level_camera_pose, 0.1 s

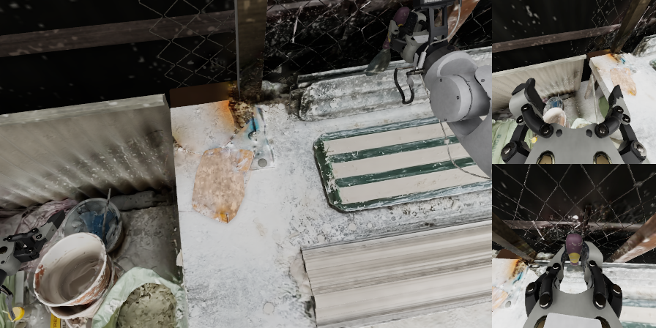R 324 538 569, -21 26 94, 98 0 22, 27. L -380 568 176, 9 27 96, 100 1 -10, 121. Camera 839, 0 91 41, 100 0 0
R581635392479526594598500522027 L405642294509527596600501490121

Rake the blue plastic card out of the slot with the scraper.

R584635395481523596598500519000
